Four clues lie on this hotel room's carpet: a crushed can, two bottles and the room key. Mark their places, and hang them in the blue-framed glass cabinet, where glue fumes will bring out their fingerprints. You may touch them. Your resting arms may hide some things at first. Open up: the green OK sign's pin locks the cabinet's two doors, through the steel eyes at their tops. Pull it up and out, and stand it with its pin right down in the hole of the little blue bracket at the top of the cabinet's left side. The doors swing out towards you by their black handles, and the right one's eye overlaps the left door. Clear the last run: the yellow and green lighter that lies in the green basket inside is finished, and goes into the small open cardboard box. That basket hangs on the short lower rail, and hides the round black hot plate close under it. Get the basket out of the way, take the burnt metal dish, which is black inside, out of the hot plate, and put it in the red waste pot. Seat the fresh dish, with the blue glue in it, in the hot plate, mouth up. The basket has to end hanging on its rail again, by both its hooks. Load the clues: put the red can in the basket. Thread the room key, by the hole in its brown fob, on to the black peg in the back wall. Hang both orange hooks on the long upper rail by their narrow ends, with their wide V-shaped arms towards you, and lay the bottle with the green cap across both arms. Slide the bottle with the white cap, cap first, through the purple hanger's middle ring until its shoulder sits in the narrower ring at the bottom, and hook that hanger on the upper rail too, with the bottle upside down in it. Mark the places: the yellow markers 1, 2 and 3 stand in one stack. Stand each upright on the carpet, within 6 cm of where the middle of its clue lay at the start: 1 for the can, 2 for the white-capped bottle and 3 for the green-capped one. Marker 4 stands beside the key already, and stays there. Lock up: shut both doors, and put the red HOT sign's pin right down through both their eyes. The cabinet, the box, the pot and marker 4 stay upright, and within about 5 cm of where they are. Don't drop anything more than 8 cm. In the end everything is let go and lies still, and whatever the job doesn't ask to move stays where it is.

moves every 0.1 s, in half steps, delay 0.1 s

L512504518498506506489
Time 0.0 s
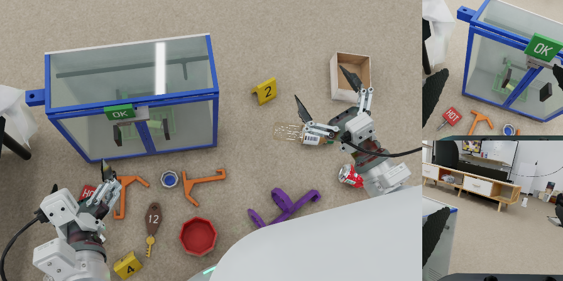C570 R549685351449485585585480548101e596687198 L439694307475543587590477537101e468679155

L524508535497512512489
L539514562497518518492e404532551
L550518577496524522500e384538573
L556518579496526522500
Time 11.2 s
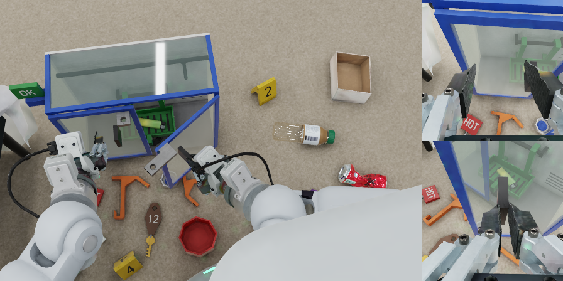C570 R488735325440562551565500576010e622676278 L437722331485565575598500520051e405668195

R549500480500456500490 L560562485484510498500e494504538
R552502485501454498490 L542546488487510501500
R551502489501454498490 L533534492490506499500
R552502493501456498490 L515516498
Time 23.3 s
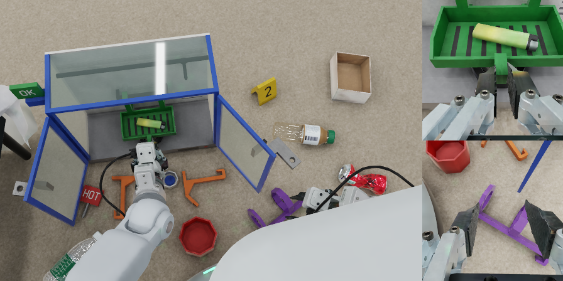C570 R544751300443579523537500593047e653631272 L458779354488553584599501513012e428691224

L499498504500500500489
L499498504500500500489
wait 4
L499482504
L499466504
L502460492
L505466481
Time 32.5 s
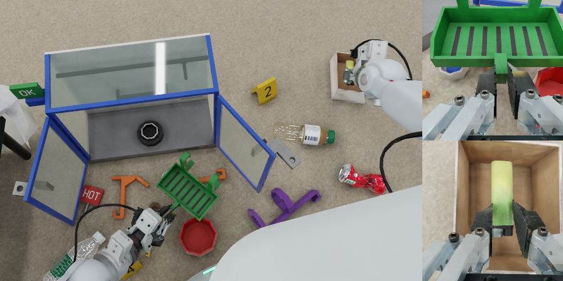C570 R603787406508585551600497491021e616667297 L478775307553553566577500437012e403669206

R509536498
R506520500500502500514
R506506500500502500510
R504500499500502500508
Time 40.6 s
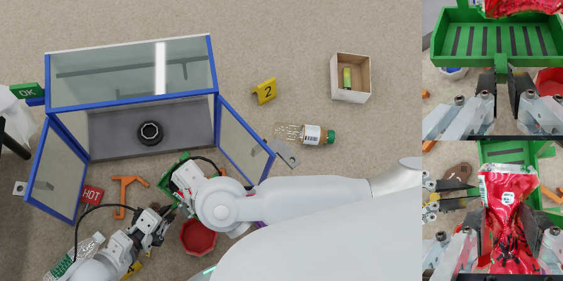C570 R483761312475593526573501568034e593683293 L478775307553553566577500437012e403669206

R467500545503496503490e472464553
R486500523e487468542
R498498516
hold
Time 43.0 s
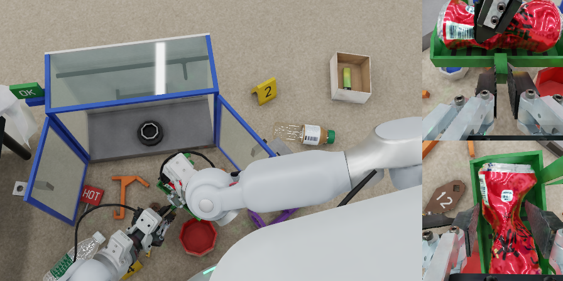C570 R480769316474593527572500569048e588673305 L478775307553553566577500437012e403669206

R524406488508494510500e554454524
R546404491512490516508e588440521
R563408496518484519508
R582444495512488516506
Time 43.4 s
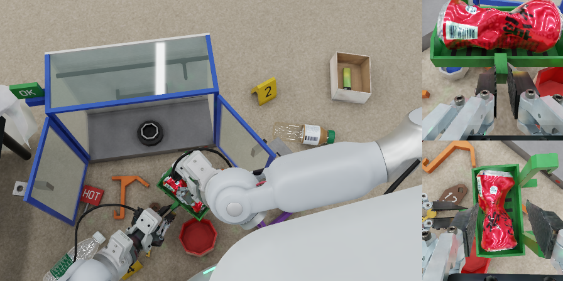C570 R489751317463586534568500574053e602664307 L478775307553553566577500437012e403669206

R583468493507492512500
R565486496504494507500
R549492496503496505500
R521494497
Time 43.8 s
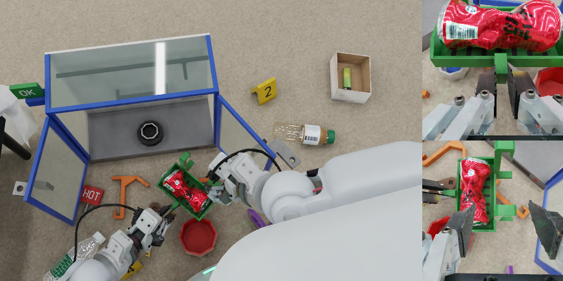C570 R502746317456582536564501577055e619656304 L478775307553553566578500437012e403669206

R509500496
R499498496
hold
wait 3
R495520503500500500488
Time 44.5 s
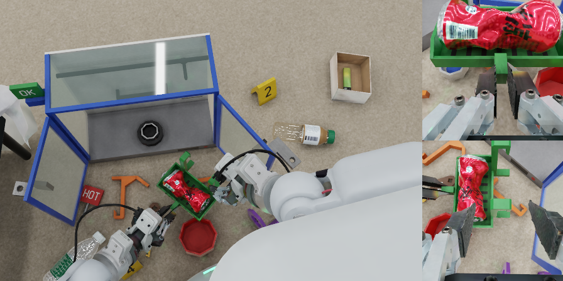C570 R503746317456582536564501577055e621655303 L478775307553553566578500437012e403669206

R492538506500500500488
R492552508499500498491
R492554508
R492548508
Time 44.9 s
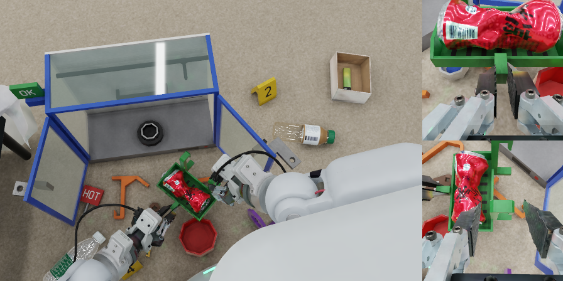C570 R500753319455582536564501577044e618658303 L478775307553553566578500437012e403669206

R495546505
R498528501500500500460
R500512500500500500460e502510492
R501504498500500500466
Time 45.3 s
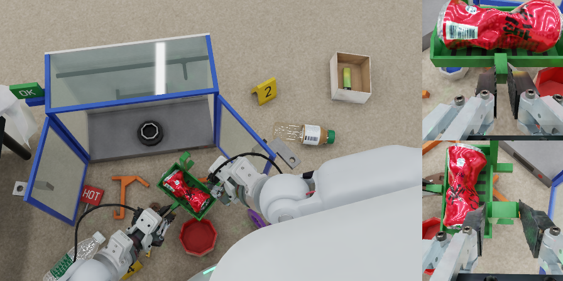C570 R500759319455582536564501577027e615660303 L478775307553553566578500437012e403669206

R501502498498500499473
R501502498498500499473
R501502498500500500473
hold
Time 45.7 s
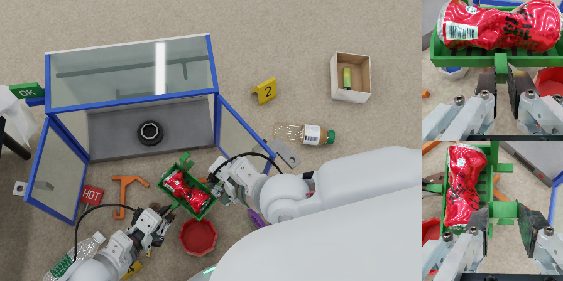C570 R500759319455582536564501577027e616661303 L478776307553553566577500437012e403669206

hold
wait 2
L499498502500500500518
L499498502500500500518
L499500502500500500515
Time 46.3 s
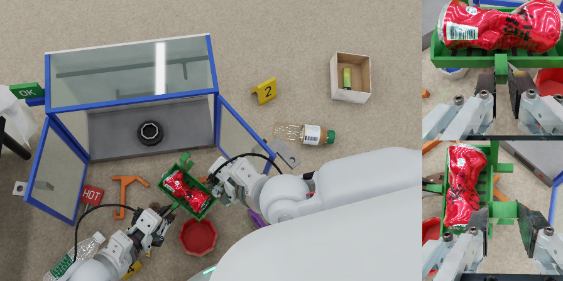C570 R500759319455582535564501577027e616661302 L478775307553553566577500437024e403669206

R499498504 L498502499500500500505
R499498504 L486490484
R499498504 L474476466
R519492492500502500490 L462482502496482501540
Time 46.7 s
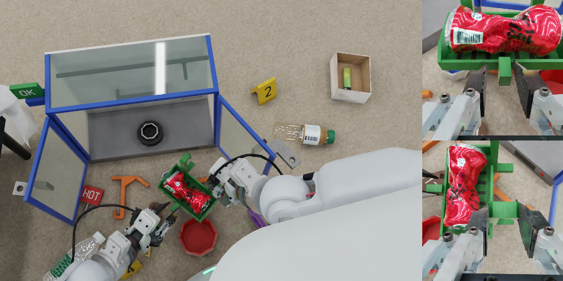C570 R500759319456582536564501577027e617660302 L475773304553553566577501437028e403668206

R540488482500506500490 L464492549493466502540
R565486463498510499490 L473498596491452502540
R578484448496510499490 L471508618489444501528
R586482442496512499490 L473508634489442501517
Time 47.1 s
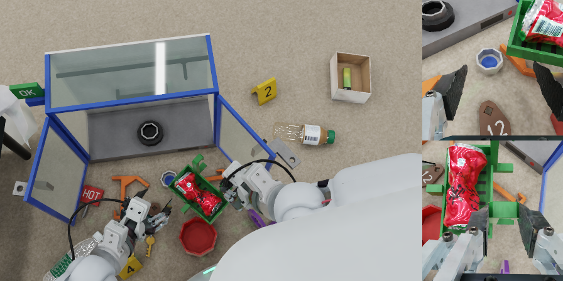C570 R512756314458582538568501573027e625657297 L467774320529560575594499465077e406672207

R586480442496512499490e570474446 L464508635489442503508e581586544
R586482440496512499490e569470442 L464508621491448504500e587580548
R587480446496512499490 L466508605491452502500
R587478446496512499490 L472512573493464502500
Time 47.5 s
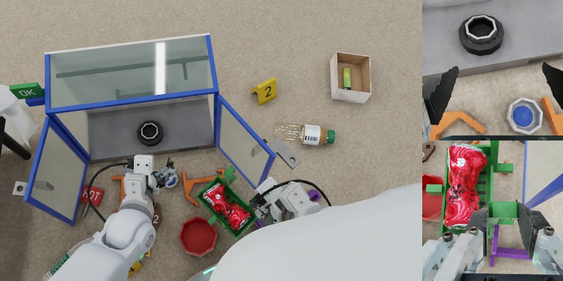C570 R529753304462583541575501567027e638651288 L460776344498566575600500503085e420686216

R589480445496512499490 L481504555498476501500
R581492451498512499490 L486508521498488501500
R574502462500512500490 L494504507
R557516480502510499490 L498504499
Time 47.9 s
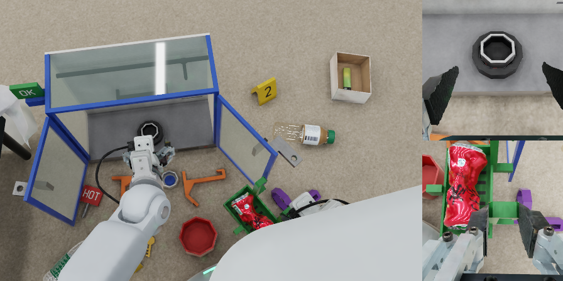C570 R545750297466583544580501560027e646643280 L458777351490567574599500513085e427690222

R541526492504508499490
R521520499
R509512496
hold
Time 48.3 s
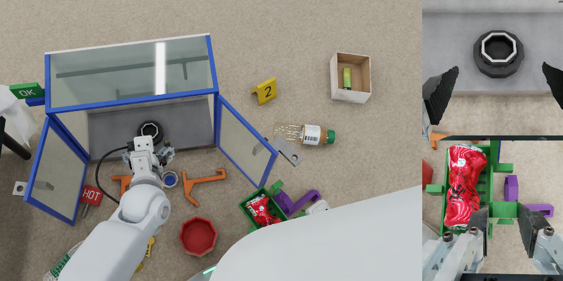C570 R550753296468582547582500557027e648641278 L458777351490567574599500513085e428691222

hold
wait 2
L498510516500500500478
L495520534500500500478
L495526544500500500483
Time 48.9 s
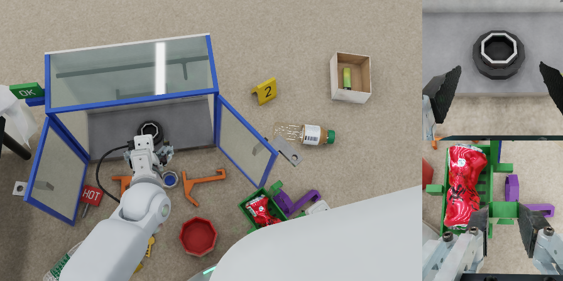C570 R550753296468582547582500557027e648641278 L458779354490567574599500513068e429691225

L491528543499500502495
L492528531
L492526523
L496518509500500500460
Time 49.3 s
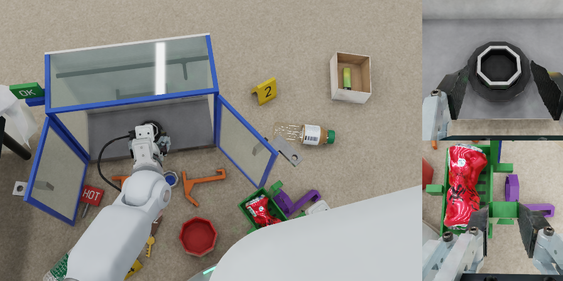C570 R550753296468582547582500557027e648642278 L457784361489567573599501514063e433692231

L497506503500500500460
L500500500500500500460
L502500501500500500460
L502500501500500500460
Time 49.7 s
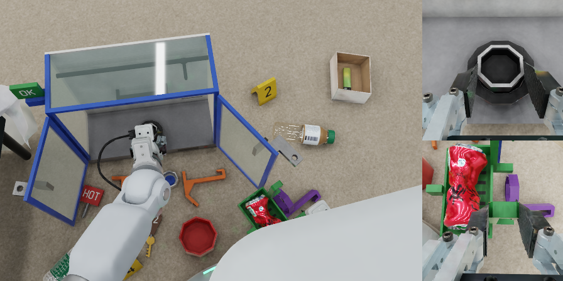C570 R550753296468582547582500557027e648642278 L457785361489567573599501514046e433692232

L500500500500500500460
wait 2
L500478500
L500458500
L507454475
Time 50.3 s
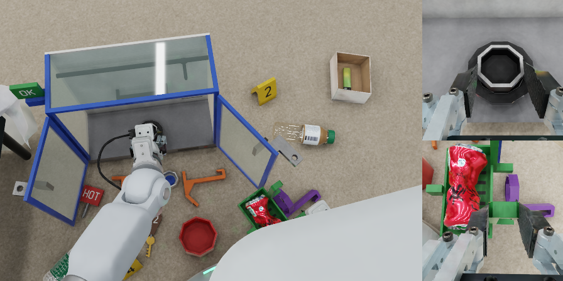C570 R550753296468582547582500557027e648642278 L456781361489567573599501514046e432692230

L512466445
L533484405488506497490
L553486386480510497490
L569480380476514498490
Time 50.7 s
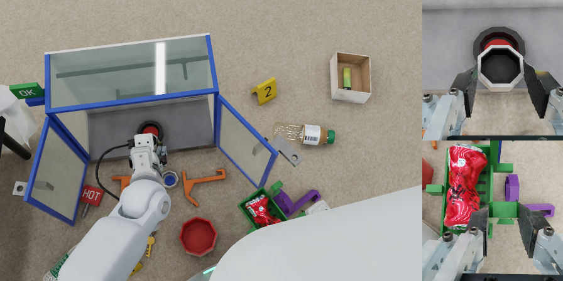C570 R550753296468582547582500557027e648642278 L460777345491573568599502511046e427690221

L578484376472516497490e488492445
L578484376470516496490e489494456
L576484377469514498490
L576484377469516498490
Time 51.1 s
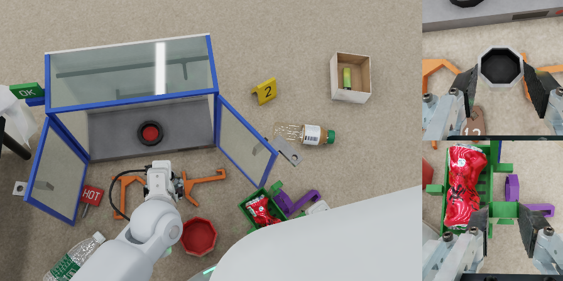C570 R550753296468582547582500557027e648642278 L474775320497586551600503500046e423688212

L579486374470516496490e492494483
L567488387472514497490e477484510
L560488400475514500490
L542488435484510500490
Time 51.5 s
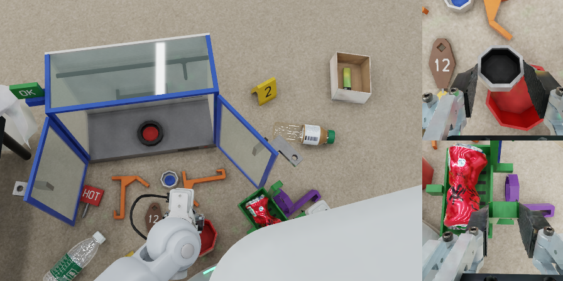C570 R550753296468582547582500557027e648642278 L487773296502595532600501490046e421687211

L534492451488508499490e485490525
L512494478496504501490e487492519
L503496495
hold
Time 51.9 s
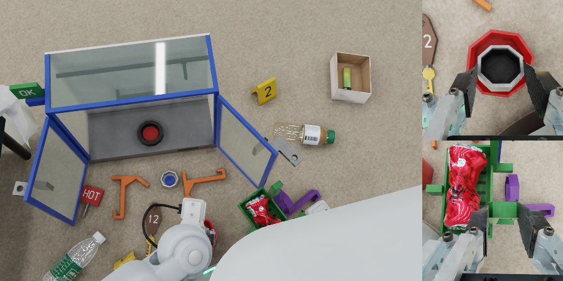C570 R550753296468582547582500557027e648642278 L491772290503596527599500487046e419685214

hold
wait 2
L502520499
L504542499
L503560495e498498531
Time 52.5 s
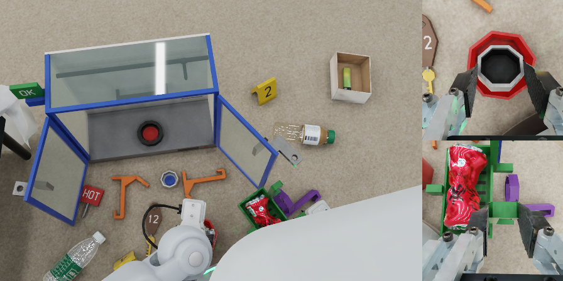C570 R550753296468582547582500557027e648642278 L492776290503596528599500487046e419685216

L501566496e494494538
L497556497
L497546497
L501524498498500499514e494492530
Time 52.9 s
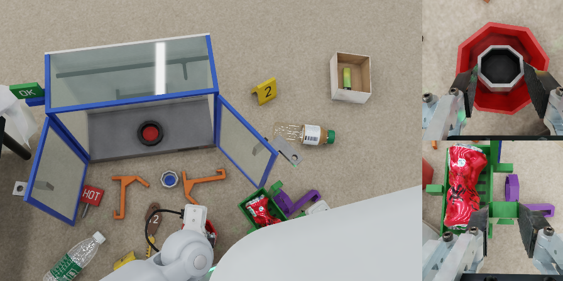C570 R550753296468582547582500557027e648642278 L492786290503596527599500487046e419685220

L500510500498500499507e486486536
L497500503501500502505
L496502499
L501502496
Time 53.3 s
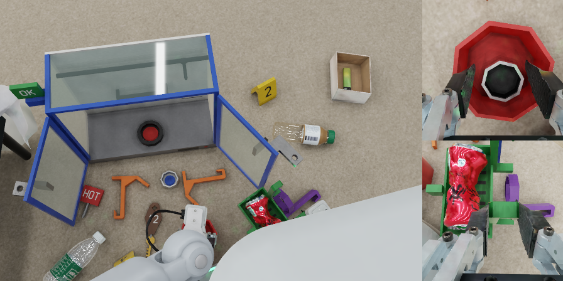C570 R550753296468582547582500557027e648642278 L491787290503596527599501487052e418684224

hold
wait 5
L498478499
L498456499
L495436511502500499540e469472517
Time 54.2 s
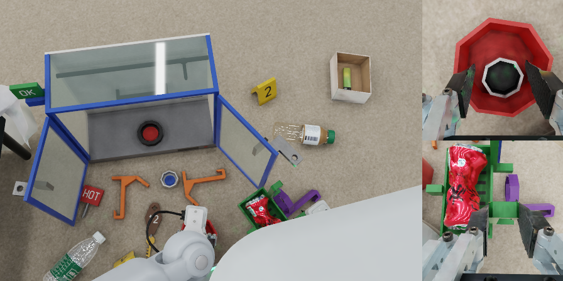C570 R550753296468582547582500557027e648642278 L491784289502596527599501488052e416682224

L492428521505502497540e462464527
L463458561515502498539
L445496589521500497521
L424522600523498500509
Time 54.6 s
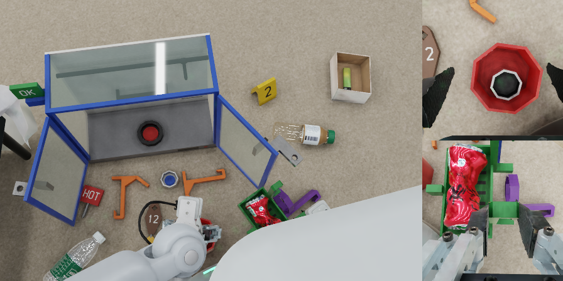C570 R550753296468582547582500557027e648642278 L487776299505594535599499487099e411677227

L422526601523500498500
L427524588521500499500
L433520573518498501500
L455514552513498499500
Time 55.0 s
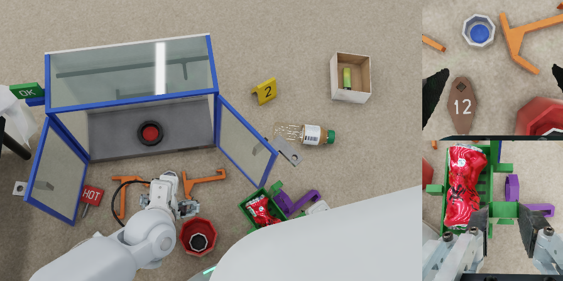C570 R550753296468582547582500557027e648642278 L474780317507587549599499487100e408673228

L463512538508500500500
L482504522
L490500508
hold
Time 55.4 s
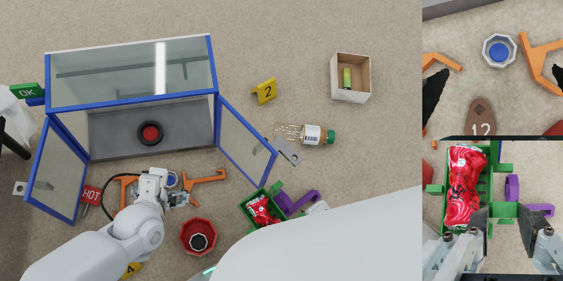C570 R550753296468582547582500557027e648642278 L470782322507585552599500487100e407673229

hold
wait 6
L503516511500510500460
L505534522500522500460
L499548529499524502465
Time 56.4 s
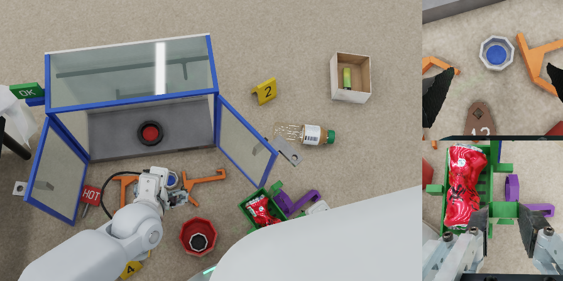C570 R550753296468582547582500557027e648642278 L472784324512585552598499478073e408673231

L494552530499522504484
L498544524499512502495
L496534522
L497520510499500502460
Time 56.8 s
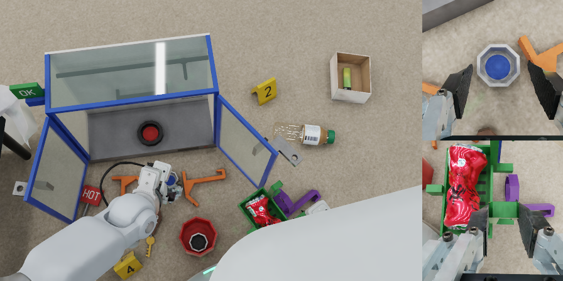C570 R550753296468582547582500557027e648642278 L472793329517585550595500469058e410674237

L499508504499500502460
L498502499500500500460
L500502500500500500460
L500502500500500500460
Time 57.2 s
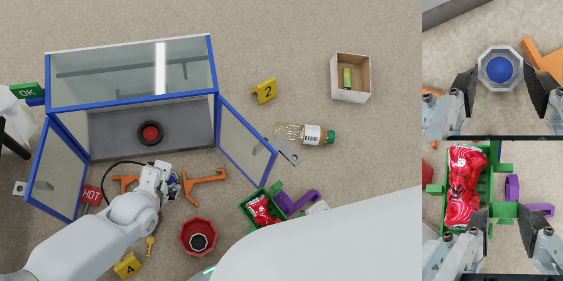C570 R550753296468582547582500557027e648642278 L472793329517585550595500469046e411674238

L498502499499500502460
L498480499
L498460499
L492438514
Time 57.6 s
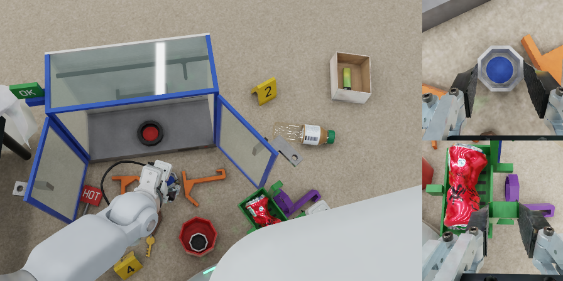C570 R550753296468582547582500557027e648642278 L471791329515586549595501469046e410673238

L484430529
L455442561
L435460582501498498490
L421474595
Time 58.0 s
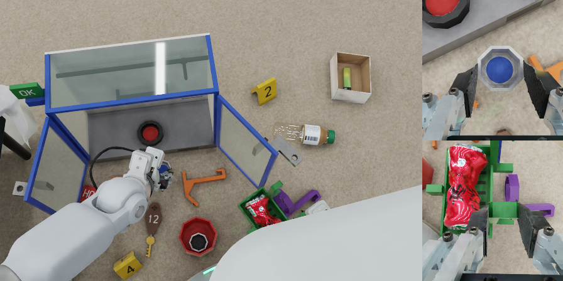C570 R550753296468582547582500557027e648642278 L464780338517585549595500468046e407668240

L425478598
L464492590
L493504583
L511510559
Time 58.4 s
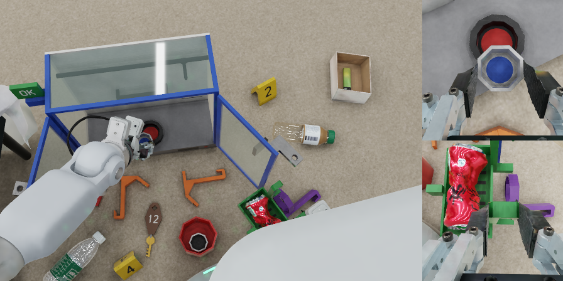C570 R550753296468582547582500557027e648642278 L456779355516585550595500469046e409666248

L505508543
L497506520
L500502506
hold
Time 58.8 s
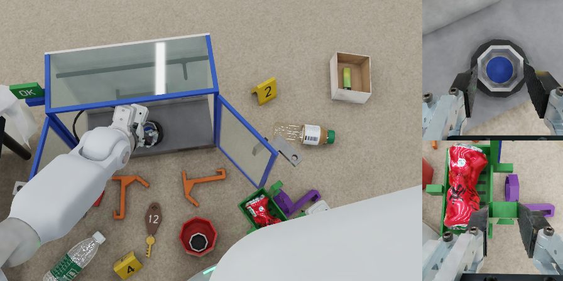C570 R550753296468582547582500557027e648642278 L457780361516585550595500470046e413668254

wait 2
L503504503
L504508507
L505508505
L501508502
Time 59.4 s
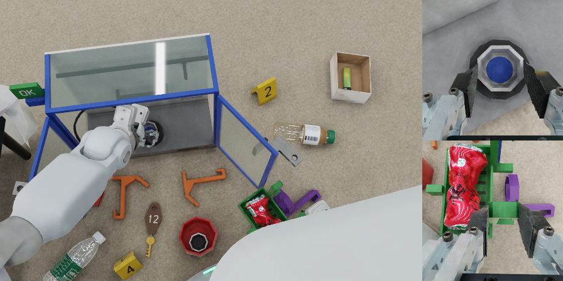C570 R550753296468582547582500557027e648642278 L457781361516585550595500469046e414668254

L499508502
L502510501
L502512499
L501514496e501494511
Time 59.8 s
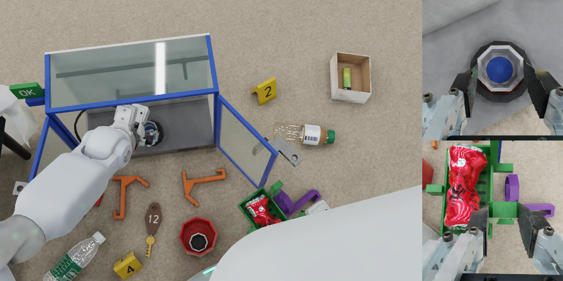C570 R550753296468582547582500557027e648642278 L457782362516585550595500470046e415668255

L501514496e501494511
L498506499
hold
hold
